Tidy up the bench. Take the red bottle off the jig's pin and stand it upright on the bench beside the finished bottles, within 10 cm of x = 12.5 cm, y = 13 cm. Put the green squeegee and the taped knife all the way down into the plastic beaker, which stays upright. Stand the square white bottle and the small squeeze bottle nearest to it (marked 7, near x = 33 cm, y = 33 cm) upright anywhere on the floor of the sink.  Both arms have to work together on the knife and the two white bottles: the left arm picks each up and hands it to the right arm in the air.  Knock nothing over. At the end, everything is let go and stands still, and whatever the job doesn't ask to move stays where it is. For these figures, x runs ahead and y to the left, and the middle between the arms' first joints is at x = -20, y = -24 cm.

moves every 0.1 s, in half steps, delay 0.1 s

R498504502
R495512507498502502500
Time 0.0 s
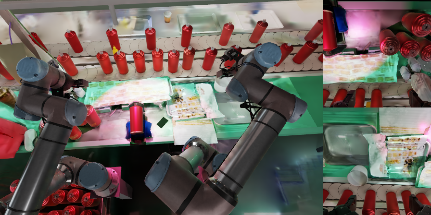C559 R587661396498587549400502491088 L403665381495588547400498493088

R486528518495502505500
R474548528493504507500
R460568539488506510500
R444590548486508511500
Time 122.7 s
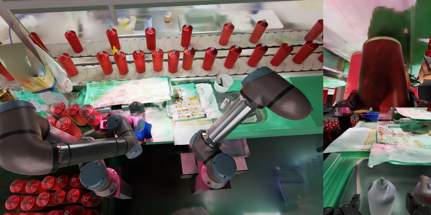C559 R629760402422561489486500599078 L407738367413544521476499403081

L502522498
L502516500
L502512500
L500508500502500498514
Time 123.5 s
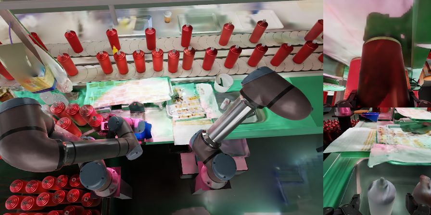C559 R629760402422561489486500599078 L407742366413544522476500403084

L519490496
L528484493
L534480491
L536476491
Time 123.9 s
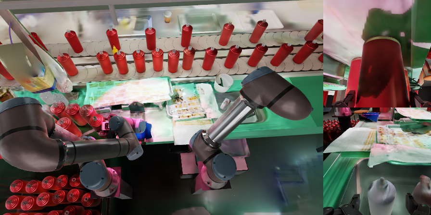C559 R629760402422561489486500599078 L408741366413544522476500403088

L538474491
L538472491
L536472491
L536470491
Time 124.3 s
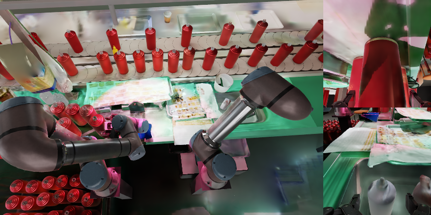C559 R629760402422561489486500599078 L413738365413544522476500403088

L534468491
L534468491
L533466490
L526474493
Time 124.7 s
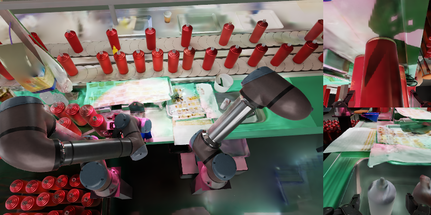C559 R629760402422561489486500599078 L417734364413544522476500403088

L517482495
L511488498
L506494499
L504496499
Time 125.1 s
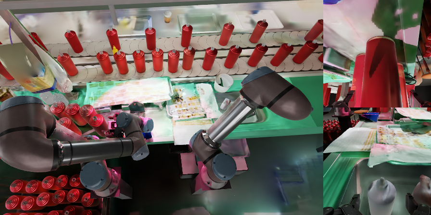C559 R629760402422561489486500599078 L419732363413544522476500403088

hold
hold
hold
hold
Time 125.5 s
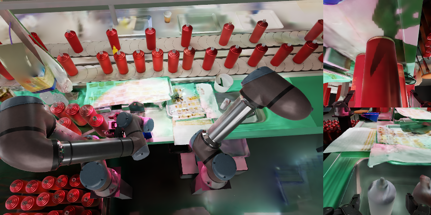C559 R629760402422561489486500599078 L420732363413544522476500403088

hold
hold
hold
hold
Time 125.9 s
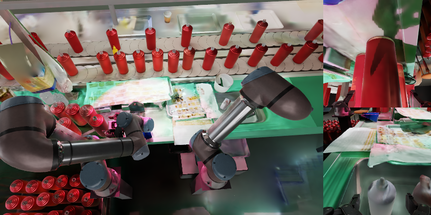C559 R629760402422561489486500599078 L420732363413544521476500403088

hold
hold
hold
hold
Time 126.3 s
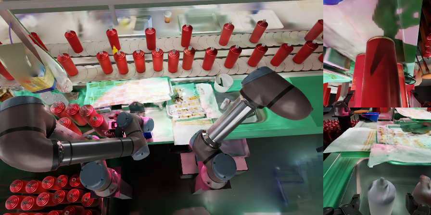C559 R629760402422561489486500599078 L420732363413544521476500403088

done
